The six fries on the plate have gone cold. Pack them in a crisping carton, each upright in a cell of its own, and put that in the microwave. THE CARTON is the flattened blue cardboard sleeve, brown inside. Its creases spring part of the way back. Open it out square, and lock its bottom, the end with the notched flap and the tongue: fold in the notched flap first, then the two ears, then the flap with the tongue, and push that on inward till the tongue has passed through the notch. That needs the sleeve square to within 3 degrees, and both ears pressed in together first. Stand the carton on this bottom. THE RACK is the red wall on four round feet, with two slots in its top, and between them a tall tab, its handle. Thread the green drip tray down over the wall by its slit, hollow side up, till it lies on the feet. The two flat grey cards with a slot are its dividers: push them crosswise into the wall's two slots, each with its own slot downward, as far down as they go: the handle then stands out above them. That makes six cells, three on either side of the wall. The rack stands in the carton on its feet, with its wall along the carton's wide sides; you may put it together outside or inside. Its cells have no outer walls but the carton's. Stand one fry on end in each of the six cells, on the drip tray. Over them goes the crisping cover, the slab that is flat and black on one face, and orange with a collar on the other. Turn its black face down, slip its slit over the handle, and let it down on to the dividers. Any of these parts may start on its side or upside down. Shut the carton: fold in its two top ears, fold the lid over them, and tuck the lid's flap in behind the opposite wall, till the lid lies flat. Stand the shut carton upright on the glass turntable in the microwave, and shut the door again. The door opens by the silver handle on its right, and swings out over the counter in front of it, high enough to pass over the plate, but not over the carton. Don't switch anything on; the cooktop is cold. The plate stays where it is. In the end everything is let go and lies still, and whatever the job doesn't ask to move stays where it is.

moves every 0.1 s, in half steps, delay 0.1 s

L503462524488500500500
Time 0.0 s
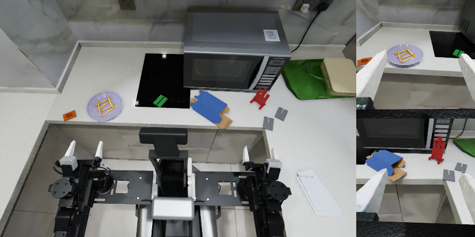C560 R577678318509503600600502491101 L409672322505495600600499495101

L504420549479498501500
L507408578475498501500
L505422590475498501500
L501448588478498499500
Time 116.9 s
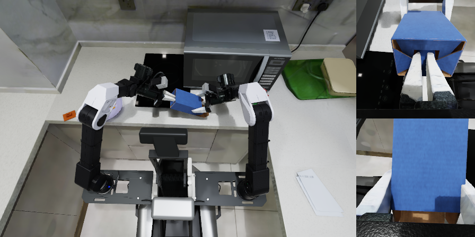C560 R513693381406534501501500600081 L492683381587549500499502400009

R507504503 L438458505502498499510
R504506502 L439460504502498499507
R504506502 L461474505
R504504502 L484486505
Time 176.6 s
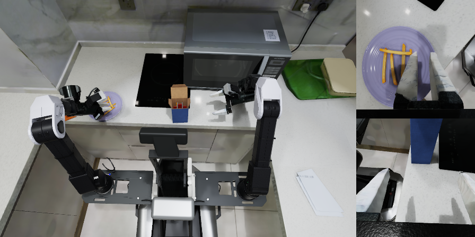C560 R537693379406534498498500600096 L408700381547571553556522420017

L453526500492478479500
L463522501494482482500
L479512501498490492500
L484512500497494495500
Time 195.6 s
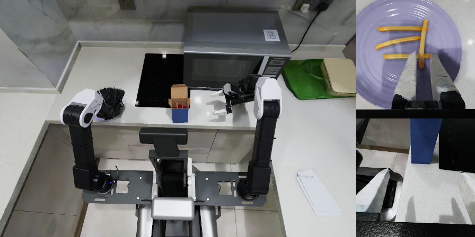C560 R537693379406534498498500600096 L405714396461566565586500551020

L495522503
L496518500501502502500
L497514499
L499512498
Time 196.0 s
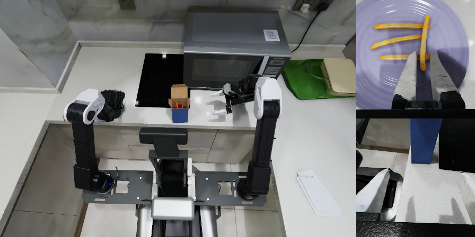C560 R537693379406534498498500600096 L404718397461565566586500551020

L500514500
L500516500
L499514498
L501506497500500500486
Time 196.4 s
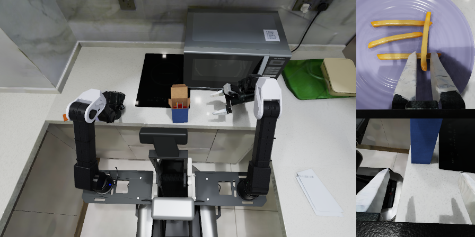C560 R537693379406534498498500600096 L404720397461565566586500551020

L500502500500500500486
L500500500500500500495
hold
hold
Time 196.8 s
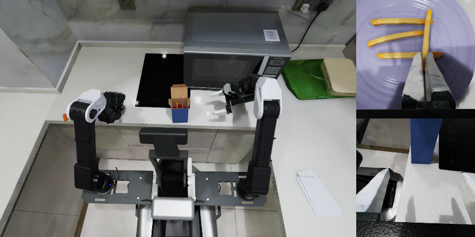C560 R537693379406534498498500600096 L404721397461565565586500551007

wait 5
L503486505504500500500
L504474511509500499500
L503446510505502501500
L503422505
L512404500499514510500
L518404491492526519500
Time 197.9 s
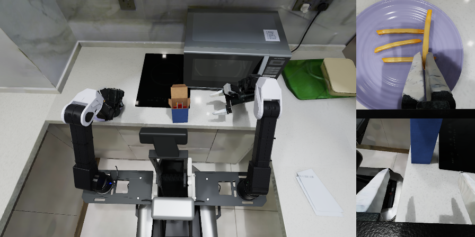C560 R537693379406534498498500600096 L405712397461564566587502549007

L525416492492528521500
L532424495493530520500
L535436496492530521500
L535440496492530521500
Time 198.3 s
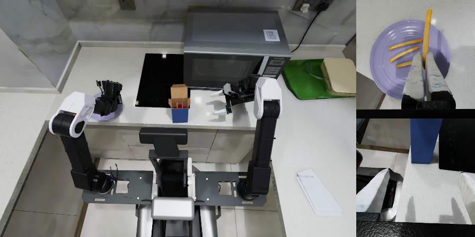C560 R537693379406534498498500600096 L409697395465563569593520530007

L538442498493530523500
L538444498493530523500
L541448499493530523500
L541448499493528523500
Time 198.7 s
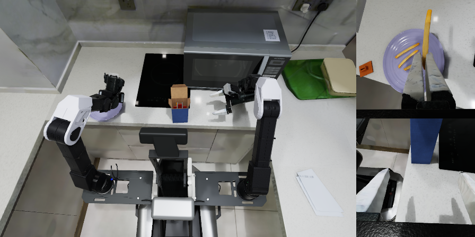C560 R537693379406534498498500600096 L415687395469563571592538507007

L541450499493528523500
L543450498493530523500
L542452496494530522500
L544454495495530524500
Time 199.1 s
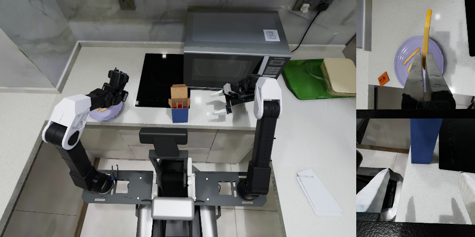C560 R537693379406534498498500600096 L423679394473564572584553485007

L544456495494530525500
L545458494493530523500
L545458494495530524500
L545458494497530523500
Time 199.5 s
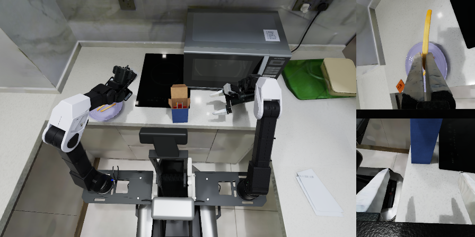C560 R537693379406534498498500600096 L431672393477563574567565465007

L547460493495530524500
L547462493495530524500
L549466492495530524500
L548468490497528525500
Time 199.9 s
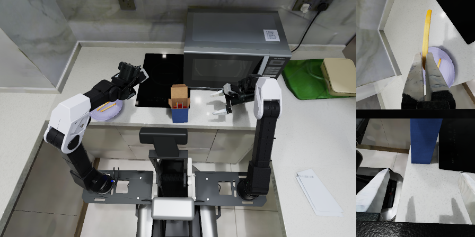C560 R537693379406534498498500600096 L438666392482563576548573451007

L549470492497528525500
L549474492497530525500
L549476492497530525500
L548476490497530525500
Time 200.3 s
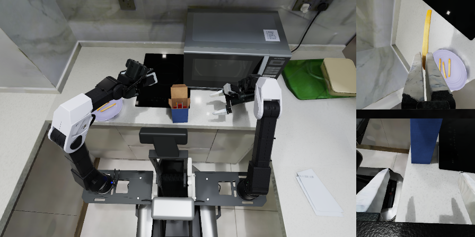C560 R537693379406534498498500600096 L447660390486562577522578441007

L549478489497530525500
L549480489498528524500
L549482489498530524500
L549484489497530525500
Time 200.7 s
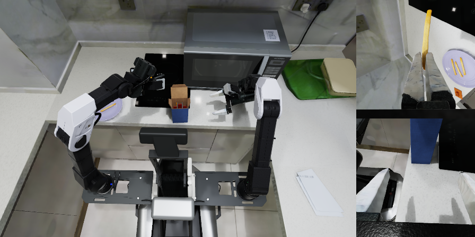C560 R537693379406534498498500600096 L457655388491562578491577437007

L548484487498528524500
L548486487499530526500
L548490487499530526500
L548490487499528526500
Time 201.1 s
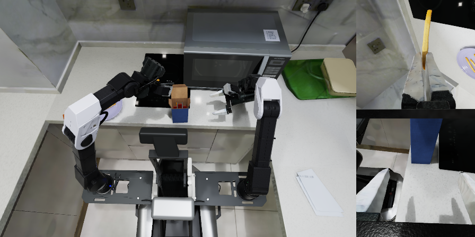C560 R537693379406534498498500600096 L466653386496562578463572441007

L548492487499530526500
L548492487501530525500
L547494486501530525500
L547496486501530525500
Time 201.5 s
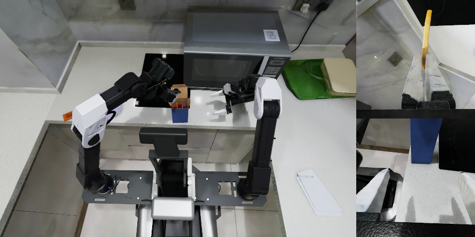C560 R537693379406534498498500600096 L475651384501562579439562451007

L546500484501528525500
L545500485501528525500
L546502484501530525500
L546504487503530524500
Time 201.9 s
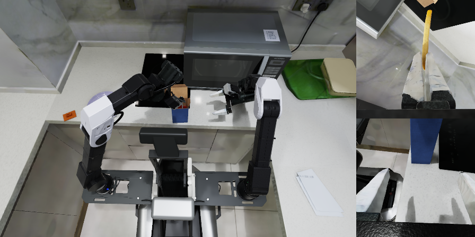C560 R537693379406534498498500600096 L483651381505562578419549467007

L545506485504530526500
L545508485504530526500
L546512487504528526500
L544514488504528526500
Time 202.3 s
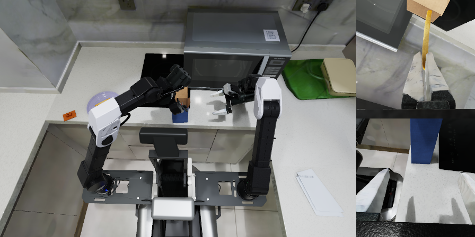C560 R537693379406534498498500600096 L492653379510562578406532487007

L542520489503528524500
L537520492503526521500
L527514495504518514500
L521516497502512511500
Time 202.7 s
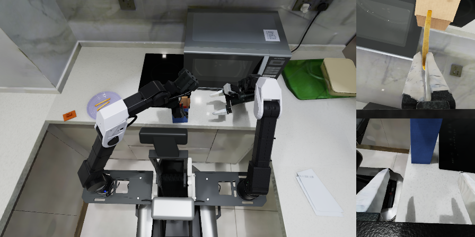C560 R537693379406534498498500600096 L499656377514561578401516505007

L520516498501512509500
L518516499501510509500
L515514498501508506500
L515512498501508506500
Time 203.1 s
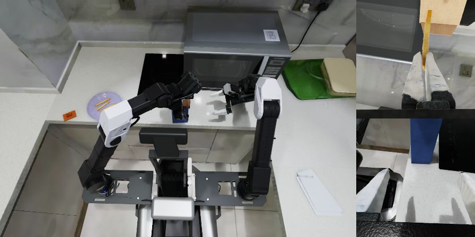C560 R537693379406534498498500600096 L502658377516562577401510512007

L512512497501508506500
L513512499501508506500
L511508498500506504500
L506504499
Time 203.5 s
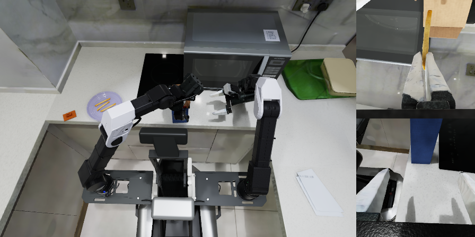C560 R537693379406534498498500600096 L504661378517562577402506517007

L503502498
L502500496
L502498496
L502498496
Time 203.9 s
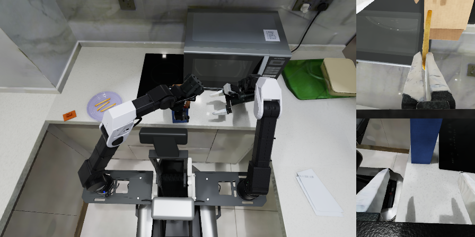C560 R537693379406534498498500600096 L504661378517562577402505517007

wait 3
L500520504496502500500
L499542510493504500500
L495550515488502500500
L491548517485498502500
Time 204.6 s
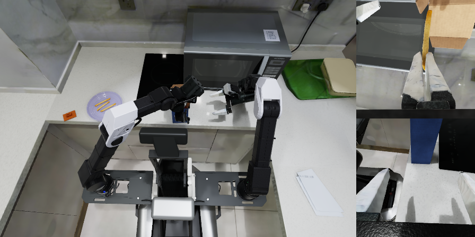C560 R537693379406534498498500600096 L506666378520565574402506520007

L494542517483496503500
L499542517483498503500
L499544517486498504500
L496544516488496503500
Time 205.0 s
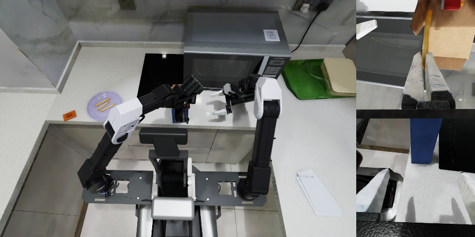C560 R537693379406534498498500600096 L505674380519573566402507520007

L494546513492496498500
L492548510493498497500
L490546506495498499500
L491532505
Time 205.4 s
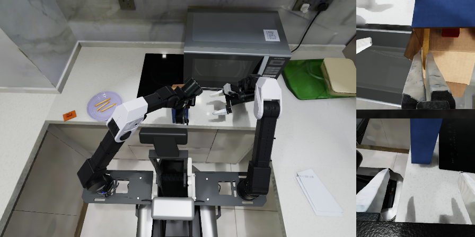C560 R537693379406534498498500600096 L505684381518577561402508519007

L493524504498498497500
L493514504
L492510507
L494510506
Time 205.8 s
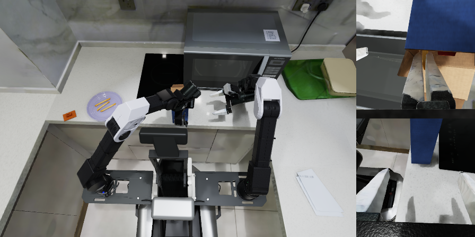C560 R537693379406534498498500600096 L505689382519577560402509519007

L495514503498498497500
L495514503
L494512506
L494510506
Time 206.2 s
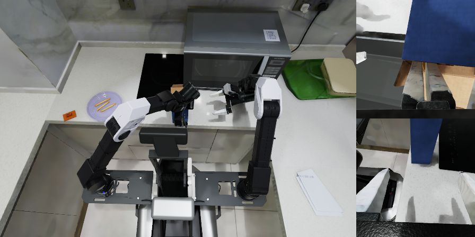C560 R537693379406534498498500600096 L505692382520578560402510519007

L496506505499498498506
L495502503499498498506
L495500503
L495500503
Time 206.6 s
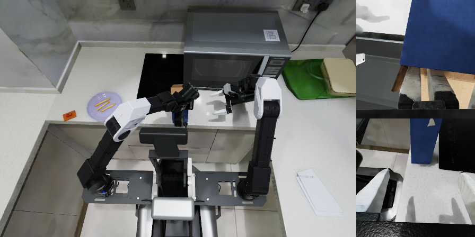C560 R537693379406534498498500600096 L504693382520578560402511519012

L497500502
L497500502
hold
hold
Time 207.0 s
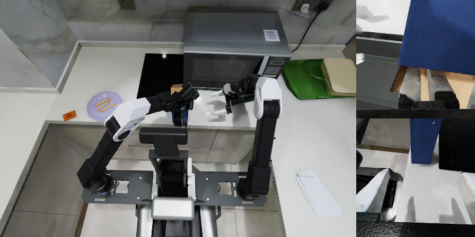C560 R537693379406534498498500600096 L504693382520578560402511518012

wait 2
L499468498
L498440497
L488410488499496494500
L473398479497492490500
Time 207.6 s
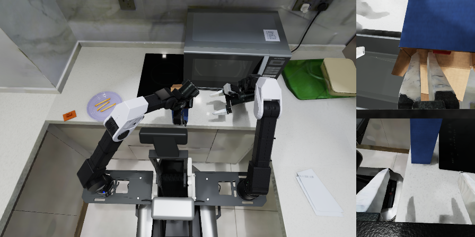C560 R537693379406534498498500600096 L503687381519579559402511517012

L452428489491482482500
L439462506487476475500
L423492516483472480500
L422500514483472480500
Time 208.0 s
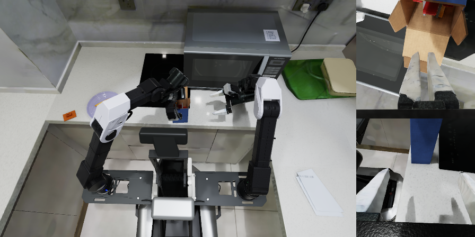C560 R537693379406534498498500600096 L494674380523580556403526503012

L426502512484472477500
L424498513484472477500
L424500513484472477500
L424504513484472477500
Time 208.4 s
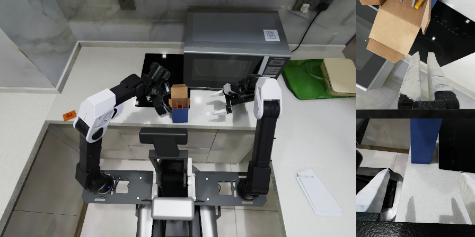C560 R537693379406534498498500600097 L479675382526583550411540480012

L423508511483472480505
L424508513483472480505
L427510514484472477500
L424510513484472477500
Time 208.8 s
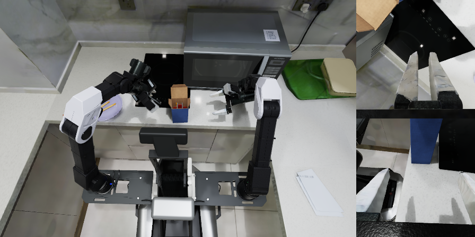C560 R537693379406534498498500600097 L465676384531584545425550458016

L424512513484472477500
L424512513484470477500
L424516513482470478500
L424516513482472478500
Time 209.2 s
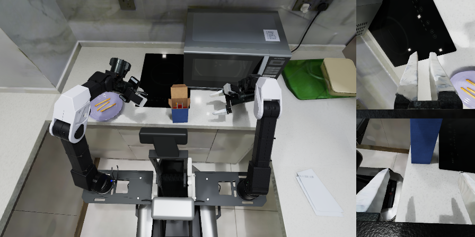C560 R537693379406534498498500600097 L453678386536583541442555440017

L425520515484472477500
L425522515484470477500
L424528513482472478500
L424530513480472479500
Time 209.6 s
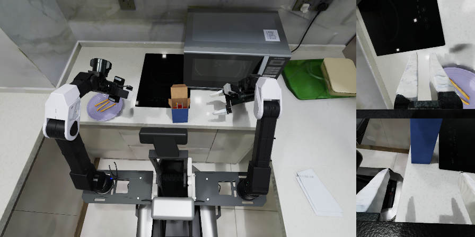C560 R537693379406534498498500600097 L437681388544581540468555423017

L451520508488482488500
L452520510488482488500
L445524509485478479500
L451522508487482487500
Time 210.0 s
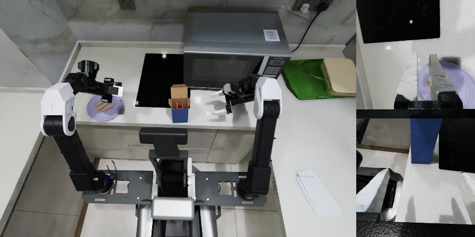C560 R537693379406534498498500600097 L427684390548578539486551415017

L451526508487482487500
L445524509486478480500
L450520509490482487500
L451526508487482487500
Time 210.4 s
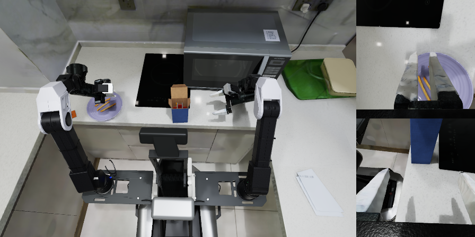C560 R537693379406534498498500600097 L418687391552576540502545411017

L446526511483480480500
L452524510487484487500
L450528509487482487500
L446530511486478480500
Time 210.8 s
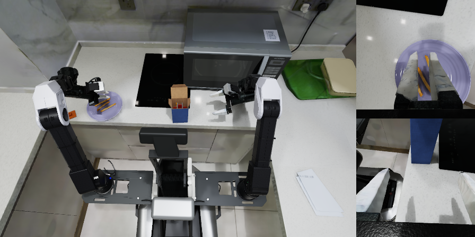C560 R537693379406534498498500600097 L408692393555574539519534408017

L452522510490482487500
L451530508487482487500
L447532508486478480500
L451526508489484486500
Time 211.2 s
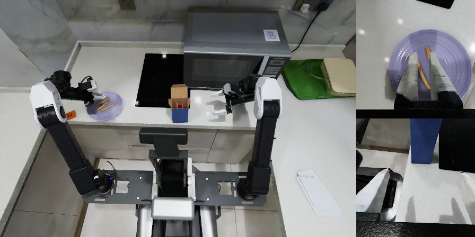C560 R537693379406534498498500600097 L400696395557571541533526409017

L453532507487484487500
L455530511488482484500
L454530509489482486500
L461530505491486489500
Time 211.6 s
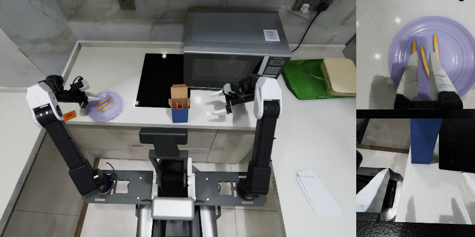C560 R537693379406534498498500600097 L391700396560568543547514413017

L471524506492490491500
L477522504493492492500
L481520504496494493500
L485516502497494495500
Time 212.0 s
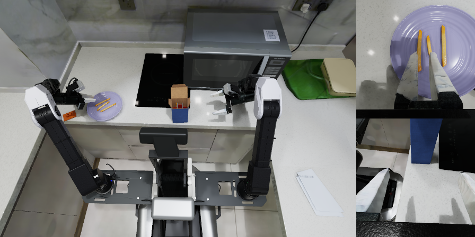C560 R537693379406534498498500600097 L384705397561566544555506416017

L485514502495494496500
L488512503495496496500
L488512503497496495500
L488514503497496495500
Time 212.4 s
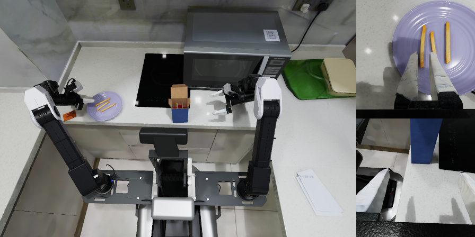C560 R537693379406534498498500600097 L382707398561565545558502418017

L491510501
L498506501
hold
hold
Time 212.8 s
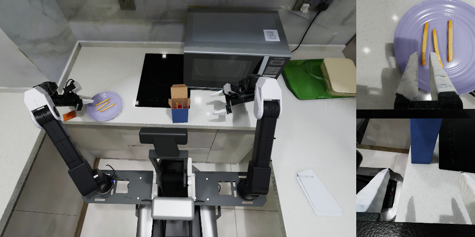C560 R537693379406534498498500600097 L380708398562564546559500420017

L507522503
L512538504
L515542502
L515538502
L511530503
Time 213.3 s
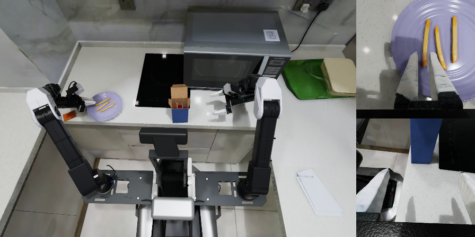C560 R537693379406534498498500600097 L381713399561564546560500420017

L509526499
L509522499
L507516500
L505516501
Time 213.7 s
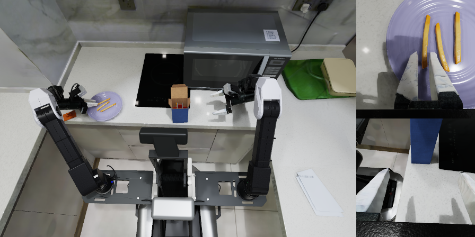C560 R537693379406534498498500600097 L382717399562564546560500420017

L503518501
L504522500
L504518500
L504512500498500501489
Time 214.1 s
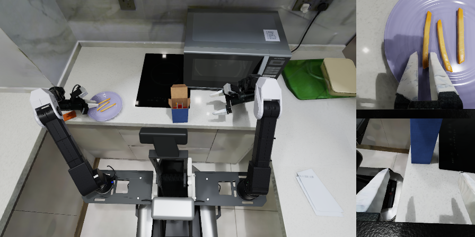C560 R537693379406534498498500600097 L382719399562564546560500420017

L503506501498500501489
L504504500
L503502501
hold
